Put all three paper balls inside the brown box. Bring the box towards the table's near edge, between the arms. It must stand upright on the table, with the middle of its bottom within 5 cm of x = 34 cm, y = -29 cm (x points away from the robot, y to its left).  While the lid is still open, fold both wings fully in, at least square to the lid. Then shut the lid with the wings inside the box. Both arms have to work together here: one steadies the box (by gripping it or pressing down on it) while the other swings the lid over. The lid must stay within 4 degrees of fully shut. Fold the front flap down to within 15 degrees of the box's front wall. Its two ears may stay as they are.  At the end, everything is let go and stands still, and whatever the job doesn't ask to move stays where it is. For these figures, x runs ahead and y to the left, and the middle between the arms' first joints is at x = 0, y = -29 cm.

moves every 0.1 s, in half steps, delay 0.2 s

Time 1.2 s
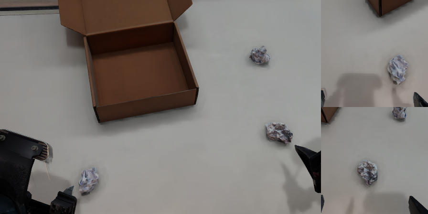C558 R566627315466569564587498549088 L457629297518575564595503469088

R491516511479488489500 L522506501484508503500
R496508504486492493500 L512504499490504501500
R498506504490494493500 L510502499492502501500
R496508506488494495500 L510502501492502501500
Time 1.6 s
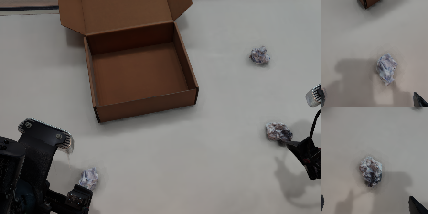C558 R564630318466579551583500556088 L462631298520581555593502464088

R495508510488494493500 L512502501492504501500
R495508508486494493500 L510502501492504501500
R496508506486492493500 L512502501492504501500
R496506504490494495500 L508500501494502500500
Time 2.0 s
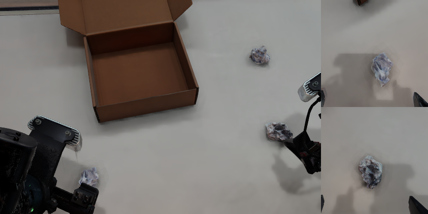C558 R563632320468583545581501558088 L464632298520584550593501462088

R498502498494496498500 L504498498
hold
hold
hold
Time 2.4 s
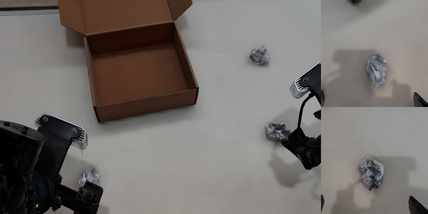C558 R562632321468586540580502560088 L465632298520585548592500461088

hold
hold
hold
hold
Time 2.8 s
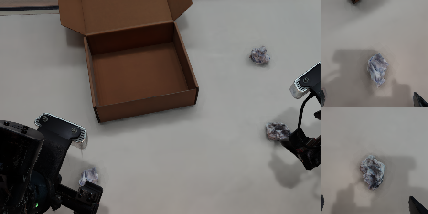C558 R562632321468586540580502561088 L465632298520585548592500461088

R497524514502500500494 L510526507500500500494
R492550526502500500494 L521550513500500500494
R488566529500500500488 L523568518500500500488
R486566529502502500488 L518566523504498500488
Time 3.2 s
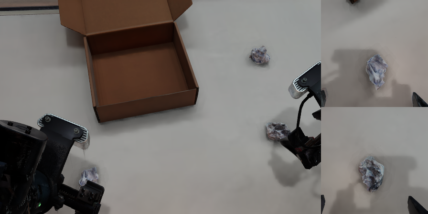C558 R562637322468586539580502561083 L466637299521586546592499460083

R486558525504502500488 L510556525506498500488
R489550521504502500488 L508546525504498500488
R493526516504502500488 L503524516504498500488
R497510508502502500488 L499508508504500500488
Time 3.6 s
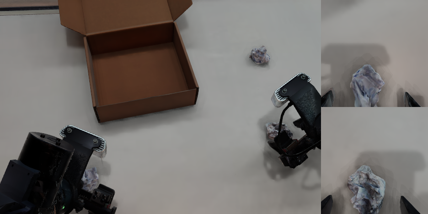C558 R560649326468586539579502561065 L469648302520586546592500460065

R500502502500502502488 L498504502502500500488
R500504500500502500488 L498504500500500500488
R500502500500502500488 L498504500500500500488
R500502500500502500488 L500504498500500500488
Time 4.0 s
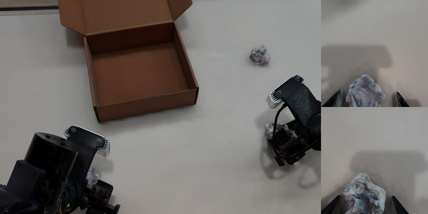C558 R559650327468586540579501561048 L470649303521586547592500460048

R500502500500502500488 L500502498500500500488
R500502500500500500488 L498502498500500500488
R492474503502500502488 L498502498500500500488
R481446509502500502494 L500502498500500500488
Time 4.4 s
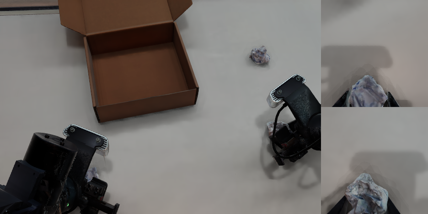C558 R559650327468586540580501560039 L469649303520585548592500461031

R481446509504500502494 L500502498498500502488
R481442509504500502494 L500472498498500502494
R482436507500500502504 L500442496498500500494
R475418514504500504500 L500420502502500500494
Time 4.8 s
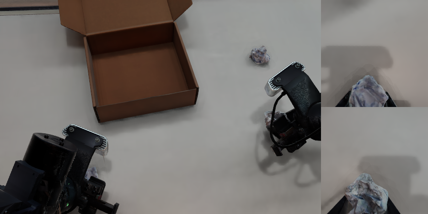C558 R556641329467585541579501561039 L469648303520586547592500461030

R473418510 L500418502502500500504
R486452501 L498438500
R496480498 L498458500
R502498494 L498472500
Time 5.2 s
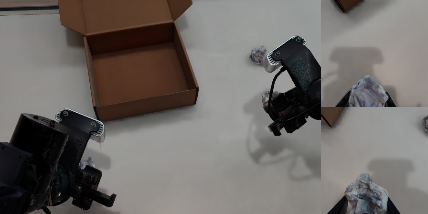C558 R551628332465583544579501561039 L470634303521585548592500460030

R502496498 L498474502
R500494500 L500474504
R500496500 L500476504
R500494500 L500476504
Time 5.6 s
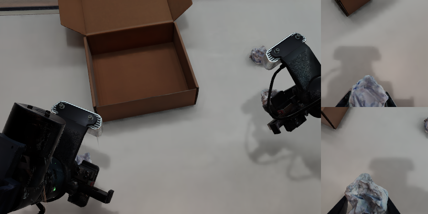C558 R551628331465584543579502561039 L469631303520586547592500460030

R500496502 L500476506
L500480506
L500486506
L500490504
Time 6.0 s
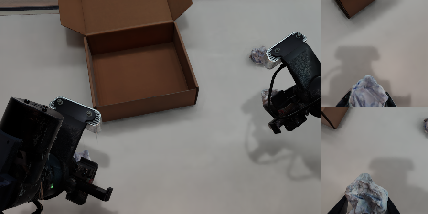C558 R552628332465584543579502561039 L469628303520586547592500460030

L500490506
L500490506
L500490506
L500492506
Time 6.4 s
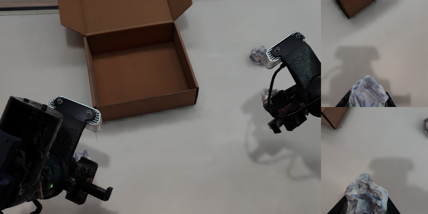C558 R551628332465584543579502561039 L469628303520586547592500460030

L500496504
hold
hold
hold
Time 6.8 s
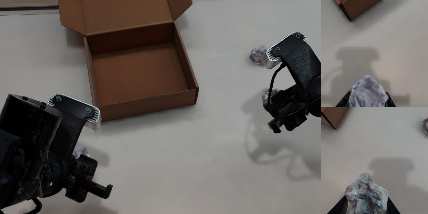C558 R551627332465584543579501561039 L469627303520586548592500461030

R475498514504500502500
R448498527506500504500
R431500536506500504500
R433502538504500504500
R435500538506502504500
R433500538506502504500
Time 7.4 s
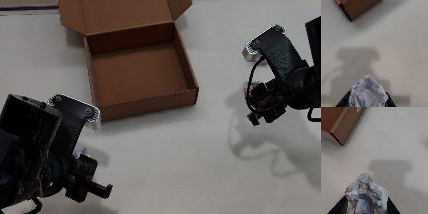C558 R540627337463581545579501562039 L469627303520586548592500461030

R433500538506502504500
R433500538506502504500
R435500538
R435498538504502502500
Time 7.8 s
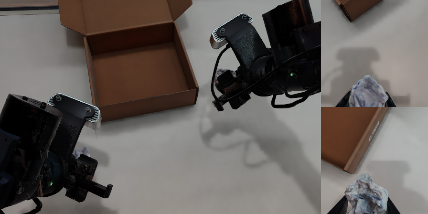C558 R528627344462579548579501562039 L469627303520586548592500461030

R435500536504500504500
R436504534504500504500
R435506536504502502500
R433504536506502502500
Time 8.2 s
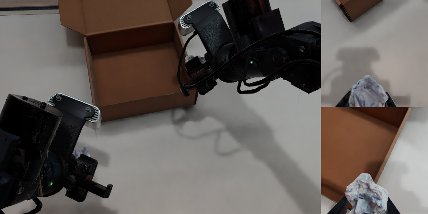C558 R515627351460577550579501562039 L469627303520586548592500461030

R436512534
R438518534502500502500
R442528530502500502500
R444536528
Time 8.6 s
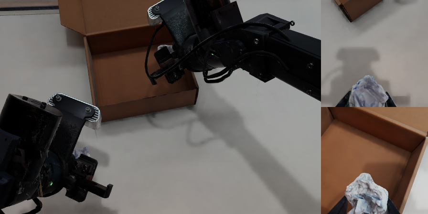C558 R502628359458574552579500562039 L469627303520586548592500461030

R444540528502502502500
R446542528
R450540527
R460536521
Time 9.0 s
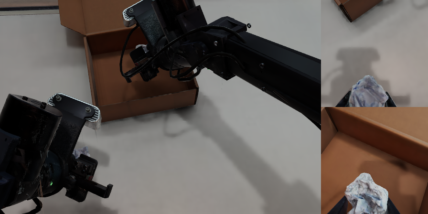C558 R491636364458574553579500562039 L469627303520586548592500461030

R469530516502500500500
R483520509
R485514509
R481510511
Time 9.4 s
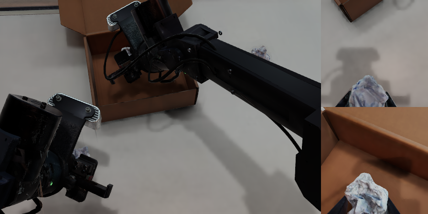C558 R485642367458573553578500562039 L469627303520586548592500461030

R483516509
R486518503
R490516503
R490512505
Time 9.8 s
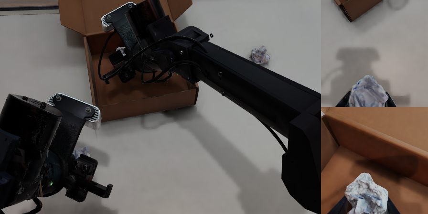C558 R482644369457572554578500562039 L469627303520586548592500461030

R488512505
R490514503
R494512500
R498508498
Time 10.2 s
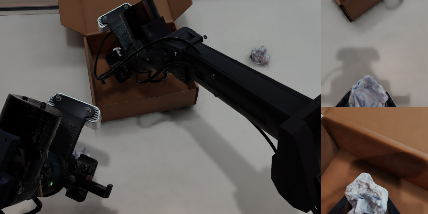C558 R480645371457572554578500562039 L469627303520586548592500461030

hold
hold
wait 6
R500494500500500502540
R500486502500500502540
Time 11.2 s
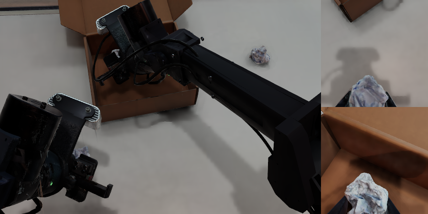C558 R480646370457573554578500562039 L469627303520586548592500461030

R522470501500500500537 L510498527
R546454501498500498518 L520498555
R560444502498500498507 L525500570
R566440506 L525502570
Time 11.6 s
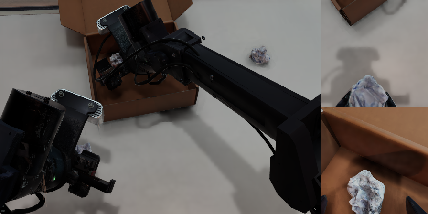C558 R483644369458574552579500562087 L472627308520585548592500461030

R562448500498498498500 L528500568
R558452496 L528500568
R562458496496496498500 L528500568
R566460498 L526502566
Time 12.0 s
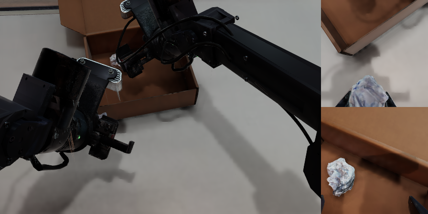C558 R495635370460575552580500560087 L477626322520585549592501461030

R570470497496498498500 L526504564
R571476495494498496500 L526506564
R571486495494496496500 L524506564
R571492495494496498500 L524506562
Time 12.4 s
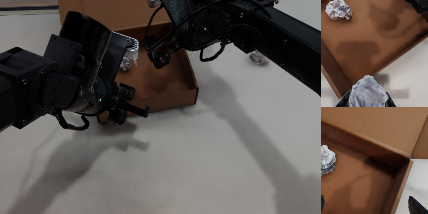C558 R508630371462577551580501560087 L482626337520585549592501461030

R572496497496496498500 L524512562
R571496495496496498500 L524518562
R571496495496496496500 L522528558
R571496495496496496500 L522534556
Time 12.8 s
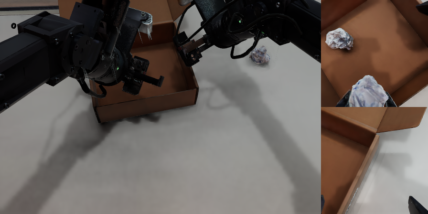C558 R523631370464580548580501560087 L487627351520585549592501462030

R571498495494496498500 L521542551
R569498495494496498500 L519546547
R571498495494496498500 L517546545
R569498493496496498500 L517546543
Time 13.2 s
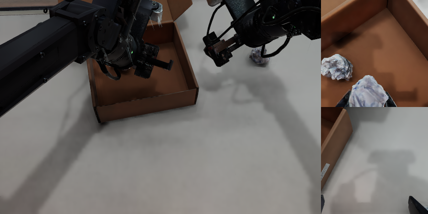C558 R537632371466583545581501559087 L491634362519585549593501462030

R541494493 L509530523
R534494494498496500500 L507522515
R534494494496494500500 L507516516
R541496493496496500500 L507520516
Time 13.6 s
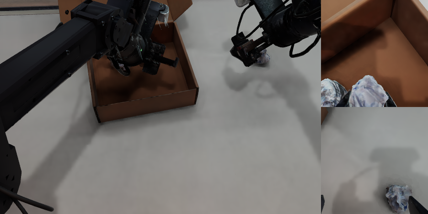C558 R547633371468584543581501559087 L493641369519585549593501462030

R530494496 L502518504
R518494495 L502512504
R515494493498494500500 L504508506
R515494493 L502512504
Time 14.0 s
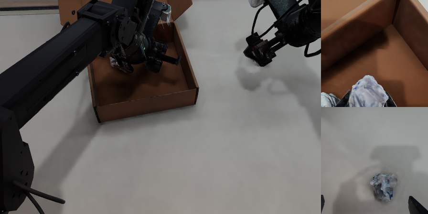C558 R554633371469585542581501559087 L494643372519585549593501462030

R518492495 L502514500
R516492497 L502510502
R512492497 L502508502
R512492495498498502500 L502510502
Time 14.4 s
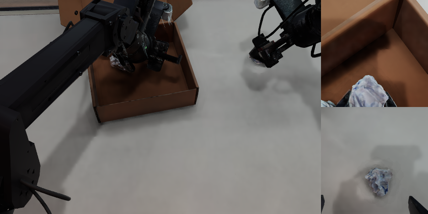C558 R557634370469586541580501560087 L495644373519585549593501462030

R510494495 L502510502
R506492496 L500508498
R500492496 L498506496
R498494496 L498504496
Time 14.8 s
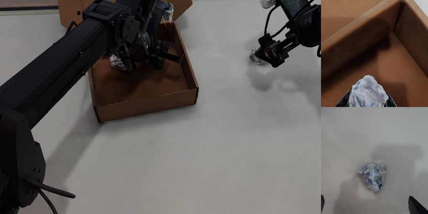C558 R560634370469586541581501559087 L495645374519585549593501462030

R496494496 L500504496
R496494496 L500504496
R496494496 L500504496
R498494498
R500494498
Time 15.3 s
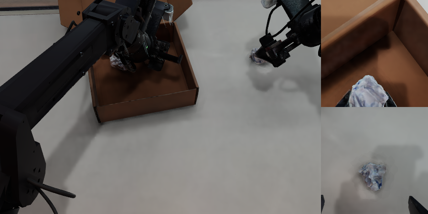C558 R559633370468586540580502560087 L495645374519586548592501461030

R500496500
hold
hold
hold
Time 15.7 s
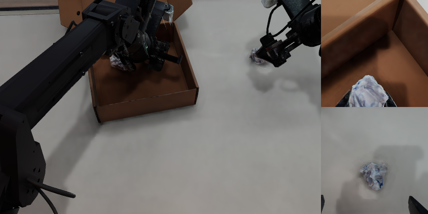C558 R559633370468586540580502560087 L495646374519586548592501461030

R501524512500500500494 L500492500502500498540
R500550524500500500494 L500484500502500498540
R498562526500500500488 L489456487504508498540
R497562522500500500488 L476430472506518496527
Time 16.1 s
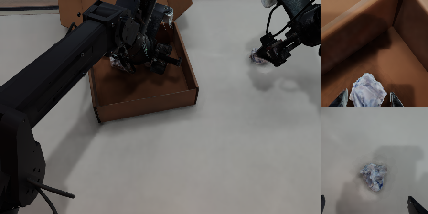C558 R559636371468586540580502560083 L495647373519587546592501461061

R495550520502500500488 L474420470508522495514
R491552517500500500488 L472426470508526495505
R489556513498500500488 L468438464506528496500
R491538509500500500488 L467450456506532496500
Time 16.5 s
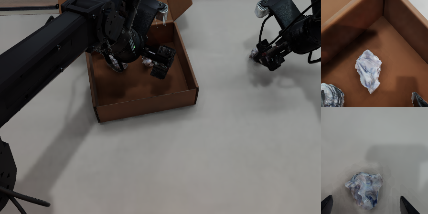C558 R559645375468586540580502560065 L490636366527586544586499450087

R493516508502500500488 L467456454508534495500
R498506506502502498488 L467466454508538495500
R498508502498502498488 L467472452508540495500
R502508500498502498488 L467482450508542495500
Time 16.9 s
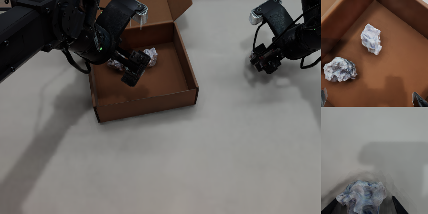C558 R557649376467585540579502561047 L481630357537584539575498434087

R502510500498502498488 L467488448508542495500
R502510498498502500488 L465492448506544494500
R502510498498502500488 L466492446507544492500
R492480495498504500488 L473492450506538494500
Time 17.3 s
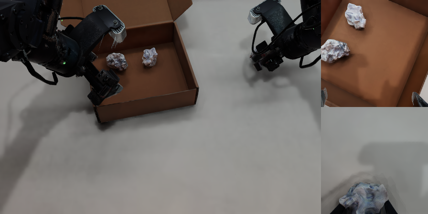C558 R557649376467585540579501561033 L474629347548582530556498417087

R480452493498506498494 L479494458504532494500
R484452493500506498494 L490492475504522496500
R478436497504504502494 L495492478502518496500
R480436497502506502504 L495490480502514496500
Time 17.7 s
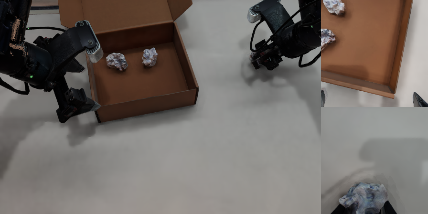C558 R555645375470587540581501559033 L468629340555581522540498408087

R484438497500506500500 L495492480502514494500
R490454497 L497492486500508496500
R490464495502502502500 L495492484500510496500
R490466495502504502500 L493492482502512496500
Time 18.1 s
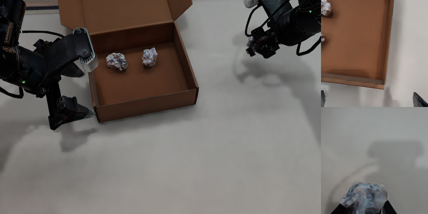C558 R552637375471586541583501556033 L467629337557580518533498406087

R492460497 L495492480502514494500
R492460499 L495492482502512496500
R492464497 L497492484500510496500
R494468498502502500500 L497492486500508496500
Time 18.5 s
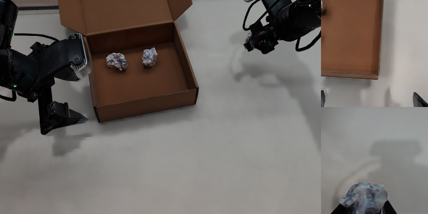C558 R551633374471586541584502555033 L465629334559580515526499404087

R494470498 L497492486500508494500
R494468500 L497492486500508494500
R494472498 L501492486500508496500
R498478500 L505490490
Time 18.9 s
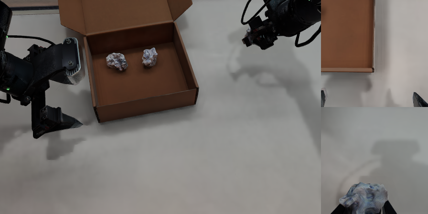C558 R550631374472587541584501554033 L463629332560579513522499402087

R498482500 L504490494
R498484500 L504490496
R500486500 L506490498
R500486500 L506490498
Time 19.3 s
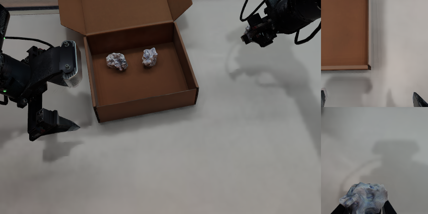C558 R550629374472587542584501554033 L463630331560579511520499402087

R498488500 L504492498
R498490500 L502494500
R500494500
hold
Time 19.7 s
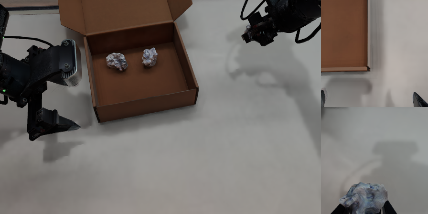C558 R550628374472586542584501554033 L464628331561578511520499402087

hold
hold
R472500494500504500500
R445500486500508500500
R427500483500510500500
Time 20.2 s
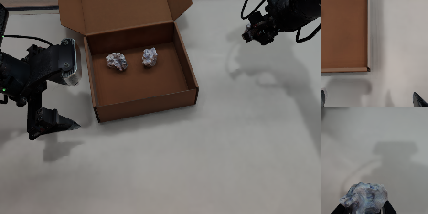C558 R549628374472586542585501553033 L464628331561578511520499402087

R429502485500512502500
R437502486502514500500
R443504488502516500500
R439502488502516500500
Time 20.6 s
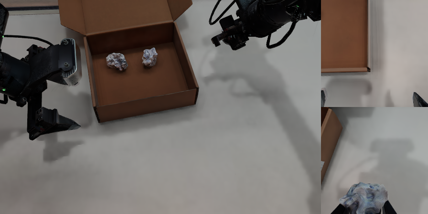C558 R534628370474586543587501549033 L464628331561578511520499402087

R435502488500514500500
R435506490500514500500
R439516486498514498500
R441522484498514498500
